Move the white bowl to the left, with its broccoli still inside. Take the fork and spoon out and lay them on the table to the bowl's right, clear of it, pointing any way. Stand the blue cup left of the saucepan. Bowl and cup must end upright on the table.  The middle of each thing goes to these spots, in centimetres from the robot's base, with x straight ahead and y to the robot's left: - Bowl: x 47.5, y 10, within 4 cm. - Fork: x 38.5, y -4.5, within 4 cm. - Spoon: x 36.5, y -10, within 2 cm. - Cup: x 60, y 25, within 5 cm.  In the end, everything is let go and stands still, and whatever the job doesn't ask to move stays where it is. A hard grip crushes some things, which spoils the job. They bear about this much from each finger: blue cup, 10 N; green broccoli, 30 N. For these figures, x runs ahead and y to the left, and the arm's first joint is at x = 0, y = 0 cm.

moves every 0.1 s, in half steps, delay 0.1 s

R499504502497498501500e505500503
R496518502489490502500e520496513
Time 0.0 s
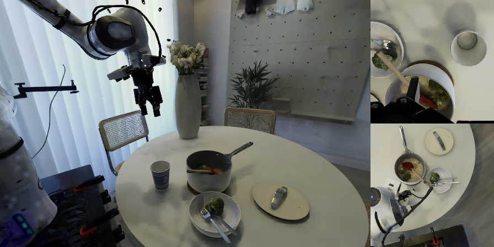C520 R467554405513599488435517574082e372446341

R491538506477478506500e542494530
R488560507462464511500e569494552
R486580510448450514500e593496578
R489594517436440518500e614502604
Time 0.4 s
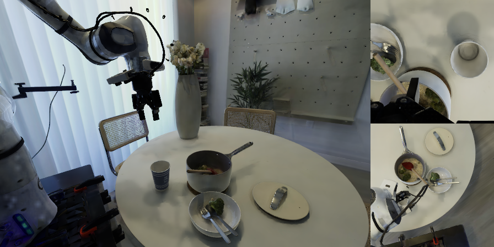C520 R465560405512597480427523565082e377446345

R493604524427430519500e629516628
R499614531420422519500e638532651
R504620538419416518500e637552667
R507626548415412516500e628574677
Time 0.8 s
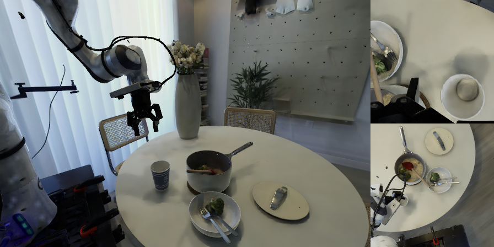C520 R461575406518586452409533525082e391447360

R508628558416410514500e613594685
R507630567419412511500e594614684
R502630573422414509500e574628678
R499628578429418506500e553636664
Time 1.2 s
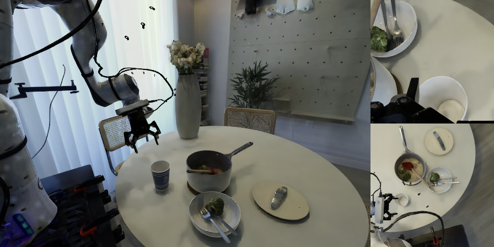C520 R459593412540564434408526470082e406458383

R493622579437424504500e536638646
R488610576446434503500e522632622
R487594568455444499500e512618599
R489574557465456499500e504596574
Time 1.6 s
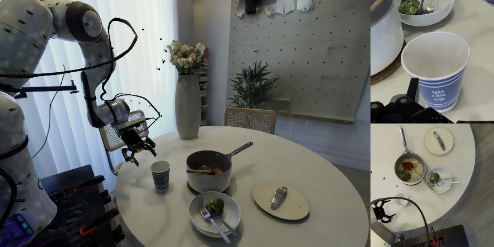C520 R456611421564545438428509431082e411475404

R496550543477470499500e501568549
R504524531486484500500e502540526
R510504521491492499500
R512492518496496499500
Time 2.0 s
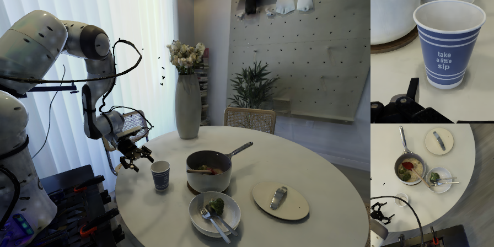C520 R454620426573538444439501421082e411486412

R510490514
R510492511
R509492508
R506494506
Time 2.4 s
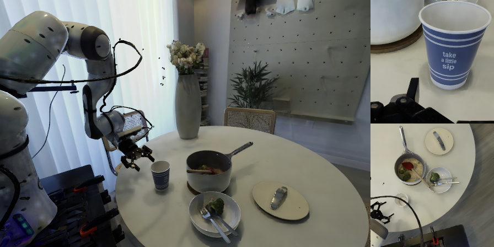C520 R455620427574538444440500420082e411487412

R502496504
hold
hold
hold
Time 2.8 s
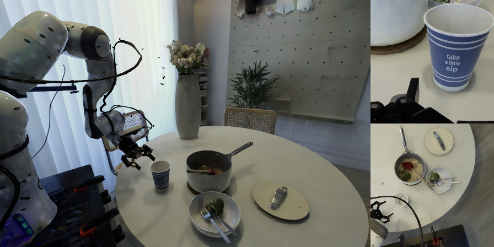C520 R455619428574537445440500420082e411487412

hold
hold
hold
hold
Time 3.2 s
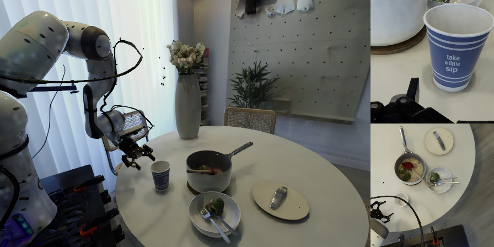C520 R455619428574537444440500420082e412487412

hold
R512510493500504500500
R526518486500508500500
R544530474500514500500
R557542464500518500500
R563550455500522500500
R557554456500520500500
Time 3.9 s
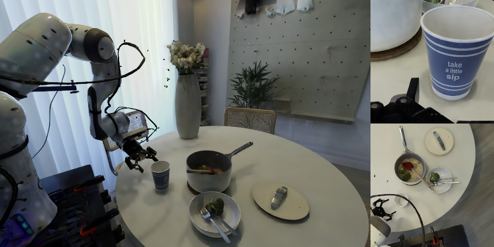C520 R460622424571536440435499424082e415489412

R541546467502516501500
R532538473502514501500
R526530479503512502500
R523524479503512502500
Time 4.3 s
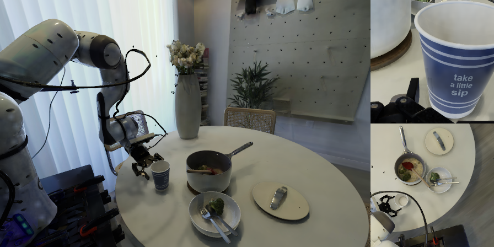C520 R467627417566536434429499429082e420494411

R520522480503510502500
R517520482503510502500
R513518484503508502500
R512518486503508502500
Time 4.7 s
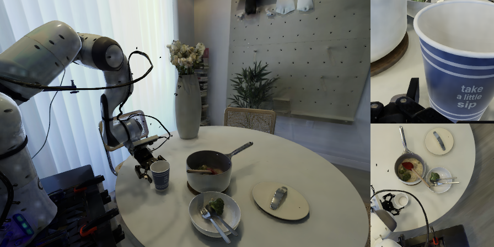C520 R471629414563536431427499432082e422495411

R510516488503508502500
R512516486503510502500
R510516488503508502500
R505514492503508502500
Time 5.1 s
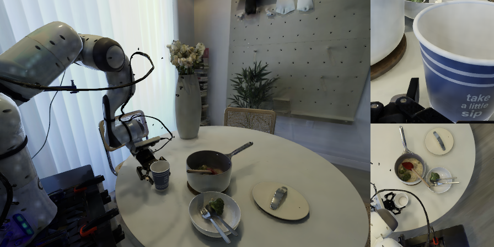C520 R473629413562536430425499434082e424496410

R502512494503506502500
R497510498503506502500
R497510498
R497510498
R497510498
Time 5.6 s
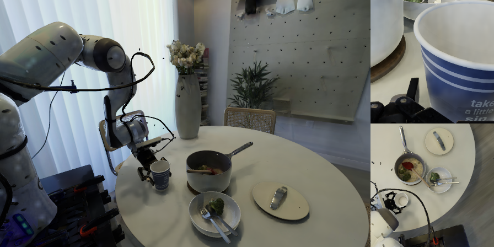C520 R473630412561536429424499435082e424496410

R497508498
R498504499
hold
hold
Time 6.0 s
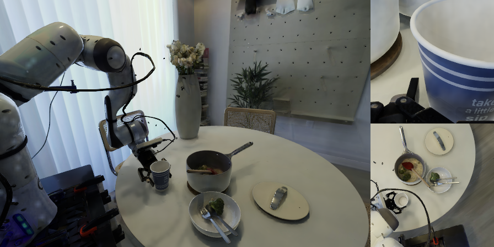C520 R473631411559538428423499436082e425497410

R498498503
hold
hold
hold
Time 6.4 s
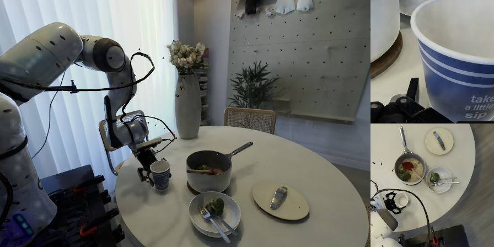C520 R473631412559537429423499436082e424497411

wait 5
R500500500500500500494
R500500500500500500494
R500500500500500500495
hold
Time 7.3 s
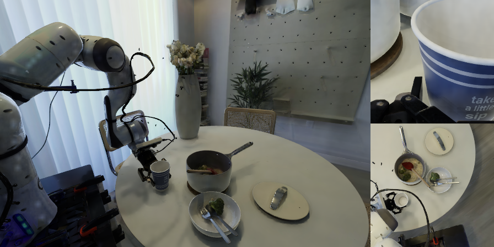C520 R473631412559537428423499436076e424496411

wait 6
R500486500
R500472500
R500454500
R498436499
R495428497
R492428495
